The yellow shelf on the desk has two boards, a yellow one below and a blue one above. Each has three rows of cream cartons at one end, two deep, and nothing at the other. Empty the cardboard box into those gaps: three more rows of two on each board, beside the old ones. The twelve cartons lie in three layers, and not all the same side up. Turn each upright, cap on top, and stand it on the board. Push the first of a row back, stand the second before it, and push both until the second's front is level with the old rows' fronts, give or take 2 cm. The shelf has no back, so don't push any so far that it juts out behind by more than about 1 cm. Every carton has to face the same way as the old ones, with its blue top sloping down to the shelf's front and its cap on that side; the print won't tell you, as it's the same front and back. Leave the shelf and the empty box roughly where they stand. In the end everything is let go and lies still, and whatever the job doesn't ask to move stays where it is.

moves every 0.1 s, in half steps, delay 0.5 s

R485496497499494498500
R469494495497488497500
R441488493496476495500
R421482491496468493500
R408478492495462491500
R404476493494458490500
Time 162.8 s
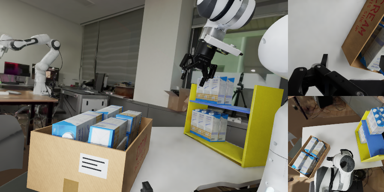C504 R550494413478597513404481478087e594400292

R414478495492462491500
R415478497492462491500
R412478496494462490500
R418478497495464491500
R415478497495464491500
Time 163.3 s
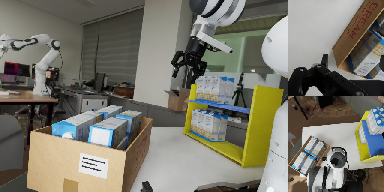C504 R539492410479597509408484464087e594399296

R412478496496462490500
R419478498496464490500
R415478497495462488500
R414478498497462487500
R421478500498464489500
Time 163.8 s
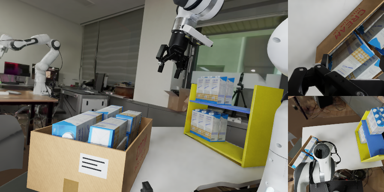C504 R523489408483598503418488444087e591396304

R416478501498462489500
R413478501500462487500
R419478501500464487500
R416478501500464487500
R412478499500462487500
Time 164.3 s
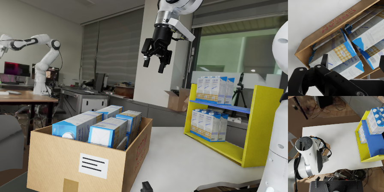C504 R507486406487599499432491428087e586394312

R419478501500464487500
R419478501501464489500
R426480503501468489500
R433480505499470490500
R441482506501474492500
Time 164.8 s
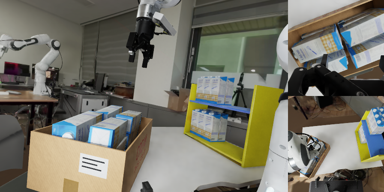C504 R491483404493600498449495414087e578394320

R461486507499482493500
R470488508500486494500
R474488507500486494500
R476486505500486494500
R476486502500488494500
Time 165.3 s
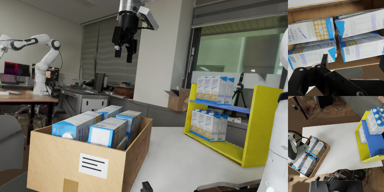C504 R478480402499600498466498406087e571395327

R477488504500488494500
R479488503500488494500
R479488503500488494500
R483488504500490494500
R488490505502494496500
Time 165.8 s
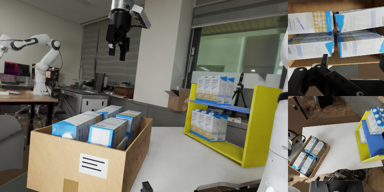C504 R472479402500600498474499404087e567396331

R494492505502496496500
R497492505
R498492504
R498492504
R497494503
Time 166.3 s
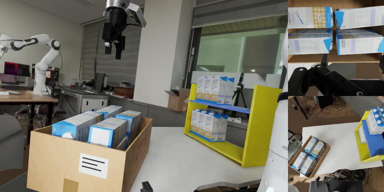C504 R468479402502600499478499402087e564397333

R498496501
hold
hold
hold
hold
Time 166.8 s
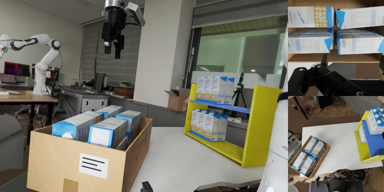C504 R468478402503600500479500402087e564397334

hold
R505506506500492503500
R508514512501486504500
R514526522499476508500
R518538530500468513500
R521550540500460516500
R524556540499454520500
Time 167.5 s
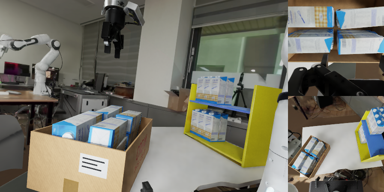C504 R468478402504600500480500402087e563397334

R526558539498452523500
R526558539497452524500
R526558539497450524500
R526556539496450522500
R524556540496450522500
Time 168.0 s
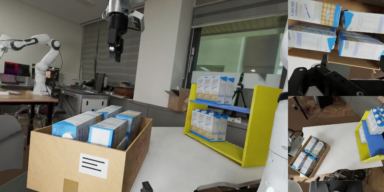C504 R470482407501600500499500400087e564397335

R523558541494450524500
R521558543493450522500
R521558543493452522500
R520556544493452522500
R516554547491452521500
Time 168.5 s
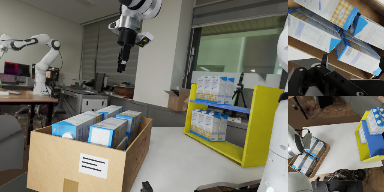C504 R475492415492600495533498406087e564397337

R515552551491452521500
R512552550490452519500
R515550548486450517500
R515550548485450516500
R513548549483450514500
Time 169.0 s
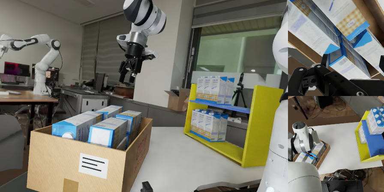C504 R481503421486598485563497422087e563400344

R513550549482450513500
R513554549482450513500
R513558549482452510500
R508546540488466508500
R504546529492478507500
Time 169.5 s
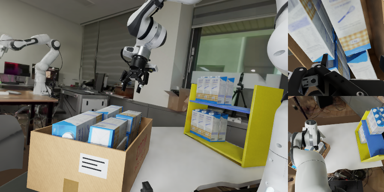C504 R486513429486596474585498448087e559405356

R499542517495488504500
R499538508497492503500
R500534506498494501500
R501528504
R500524506
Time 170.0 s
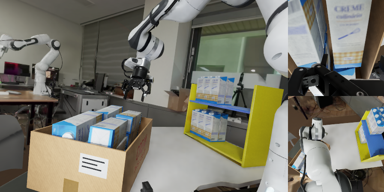C504 R490523436491592461597499474087e556415369

R500520506501498504500
R499520508
R498522510
R498522510
R496518511
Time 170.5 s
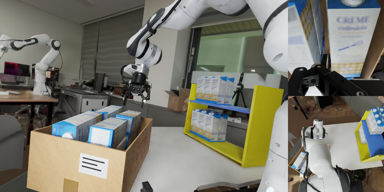C504 R490530437493591458598498479087e554419373

R496512511
R496508511
R496506511
R496504511
R497504508
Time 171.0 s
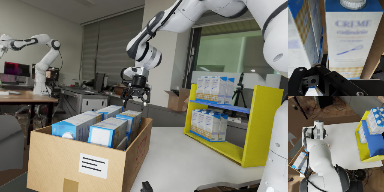C504 R491533436493590457598498481087e553420374

R500504503
hold
R500502497
R500502494
R500500494
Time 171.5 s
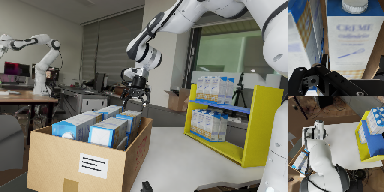C504 R491534438492590458598499480087e553421375

R500500494
hold
hold
R502496499
R500496500
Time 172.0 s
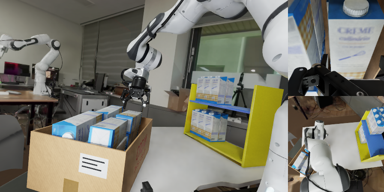C504 R490535438491591459598500480087e554421375

R500496500
R500496500
R500496500
R500496500
R500496500
R502496499
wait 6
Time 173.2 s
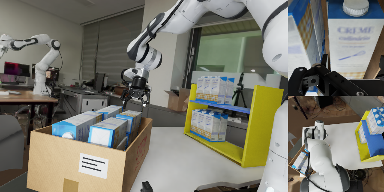C504 R491535438491591459598500480087e554421375

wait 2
R497506497500496500500
R495512494499494498500
R494528487499494498500
R493544482
R490560479
R488572476
R486574478
R486570481
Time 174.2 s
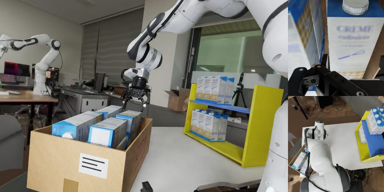C504 R491535437491590458598500481087e554421374

R488550489
R487532498
R490520504501498502460
R490514504501498502460
R491514502500498500460
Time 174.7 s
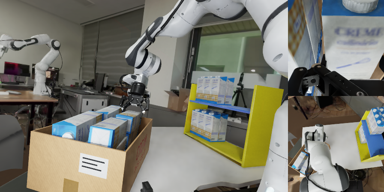C504 R491544432492590458598500482087e553421375

R502516499499498496460
R503518497499498496460
R503518497499498496460
R503518497499498496460
R503520497499498496460
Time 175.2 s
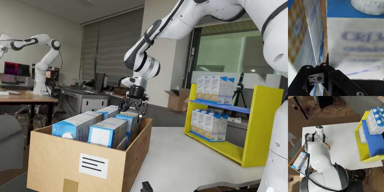C504 R489547432491591459598502482073e552422375

R503520497
R503520497
R503520497
R503520497
R504488502
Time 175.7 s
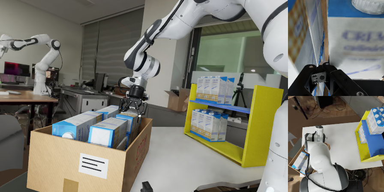C504 R489546432491591459598502482069e552422375

R504456507
R504422507
R504388507
R506358510
R509338513502500496490
R525336526510506494490
R540344537516512491490
R560376548525518489490
R576404554528522486490
R576430551529522485490
R577448555532522485490
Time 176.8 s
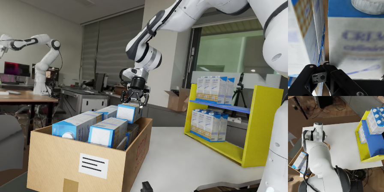C504 R490533433491591459598502483068e555417371

R572454559535524486490
R565454557535522486490
R568454560535522486490
R571454563537524484490
R565454560535522486490
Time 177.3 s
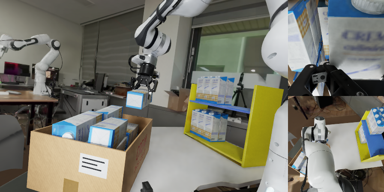C504 R500517442492596473596501474068e560409364

R566458564537522484490
R568460566537524484490
R562462565537522484490
R562464568535522483490
R564466571537522481490
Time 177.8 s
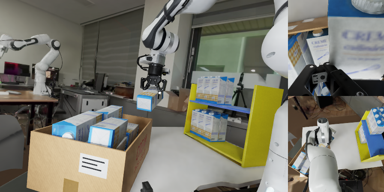C504 R514517452498600491592499462068e564405359

R557468569535520483490
R557472572537520481490
R557476575535522480490
R553478576535520480490
R551484583535520480490
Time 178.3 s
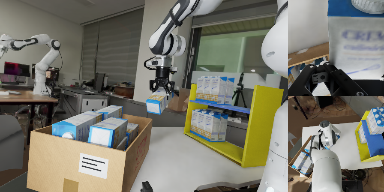C504 R528518462508599508587497450068e566404357

R553490589537520479490
R552494590534518478490
R551498593534518478490
R553498597534518476490
R549496603536518474490
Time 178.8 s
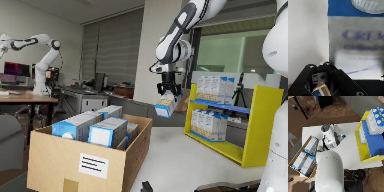C504 R542520471522595522579496439068e566404358

R549496608535518473490
R549498611535518473490
R550500613535516470490
R531488597530512477490
R531490597529510475490
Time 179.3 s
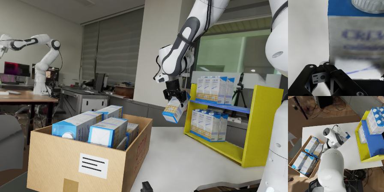C504 R555527479537587531571496429068e563408363

R535490599529512472490
R545492604531514468490
R536484593526512472490e470564545
R537488595526512469490e468574549
R540490598528512468490
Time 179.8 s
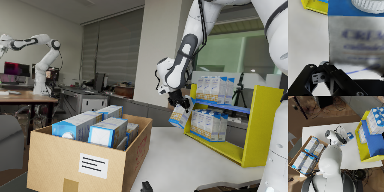C504 R566535488551578536562496421068e558417372

R549496603530514464490
R543490595528510468490
R544494597527510466490
R543496598525512465490
R545496601525512462490
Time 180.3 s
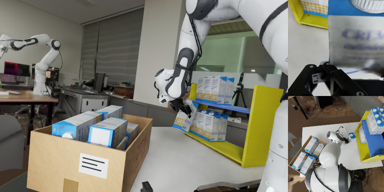C504 R575543496562569537554496416068e553427380

R536490596524510466490
R530490590524508469490
R524486583523506472490
R517480575522506473490
R512474569519506476490
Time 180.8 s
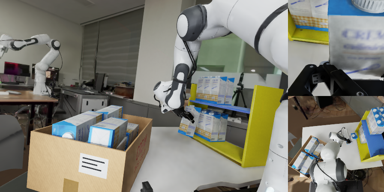C504 R585551503574557535546495411068e550441387

R508468564519504479490
R504464560517504480490
R502462554517504480490
R502462551516504481490
R501462550516502481490
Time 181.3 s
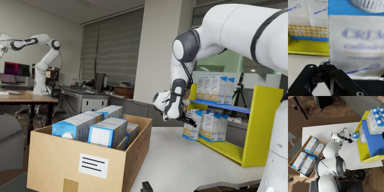C504 R593559510582547534541495409068e549456393

R501462547516502481490
R498458544514502483490
R494454539513502484490
R490450538514500485490
R489448536512500487490
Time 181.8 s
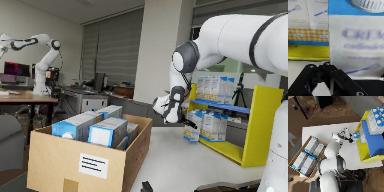C504 R595562514585542532538495407068e551465396

R489448533512500487490
R491448532511500485490
R489452530511498488490
R487462527508496491490
R486472520506496492490
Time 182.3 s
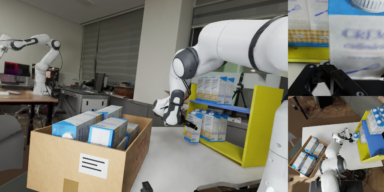C504 R597563515586540532537496407068e552470396

R489482512503498495490
R495492504
hold
R504502499
R506502498
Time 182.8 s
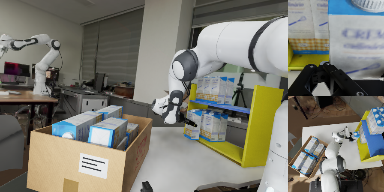C504 R596558518588535533536498407068e552471396

hold
hold
hold
hold
R510500484
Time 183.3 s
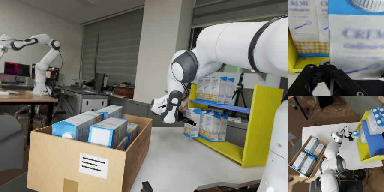C504 R595557520588533534536498407068e551472396

R519500467
R531500441
R538500419
R528496425
R527492415
R525490412498498507490
R525490412498498507490
R523492417498500507490
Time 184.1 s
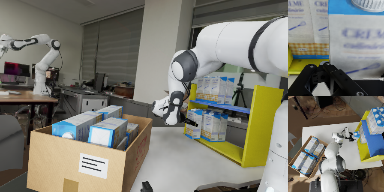C504 R599558517589531534536498407068e550471396

R518494423498500507490
R512494434498500507490
R508494445498500507490
R506492452498500507490
R505492456498500507490
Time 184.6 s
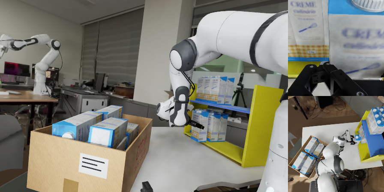C504 R605558507589529535537498407068e547461393

R504492459498500507490
R504492459498500507490
R504492462498500507490
R501492467498502507490
R498492473498502507490
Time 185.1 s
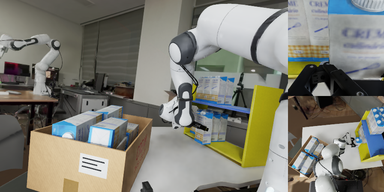C504 R609558499589529535537498407068e545456391

R496492477498500507490
R494492478498500507490
R494492478498500507490
R496492480
R497494484
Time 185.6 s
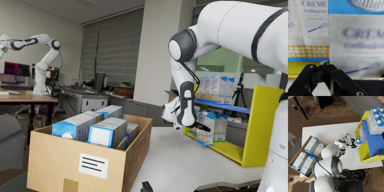C504 R610558496589529535537498407068e545454390

R499496490
hold
hold
R501502504
R501502507
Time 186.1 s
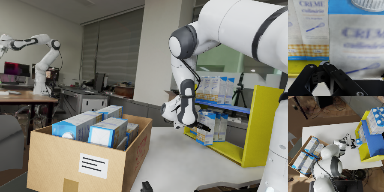C504 R610557494588532535537498407068e544452389

R501502507
R517502514
R534502524
R560504536502500496490
R579508545
R583514550
R577520550
R563524546
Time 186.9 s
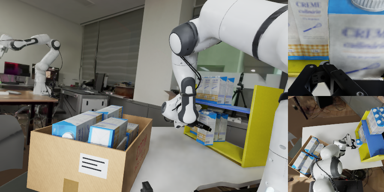C504 R610556493588533534537498407068e545450389

R551528543
R533536538
R518544532
R508538528
R501540523
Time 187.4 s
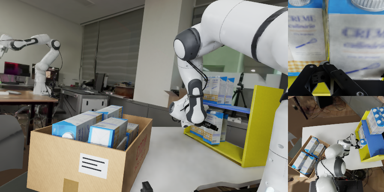C504 R623555497589532534536499407068e550452392

R501538520
R503538519
R503534516
R500536513
R501540510
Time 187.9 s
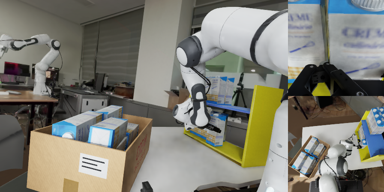C504 R629559500589531534536499407068e553457395

R500542506500500500520
R499544498500500500520
R499544498500500500520
R497548497500500500514
R495552494498500501505
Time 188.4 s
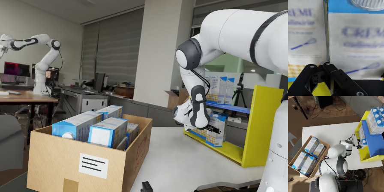C504 R629560501589531535537499407068e553458395

R493554492
R493556492
R493556492
R495552494
R496542495
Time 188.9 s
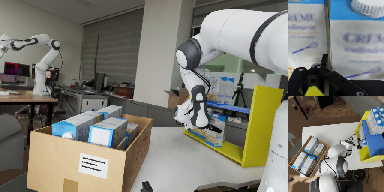C504 R629559502589529535537499407088e553458395

R497526500
R500510500
hold
R503496500
R504496499
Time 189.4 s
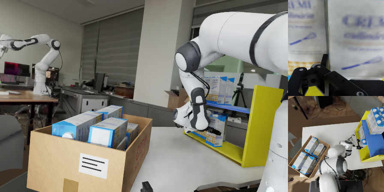C504 R629563501589529536538498407087e552461396

R502498496
R500498494
R498498494
R497496497
R497496497
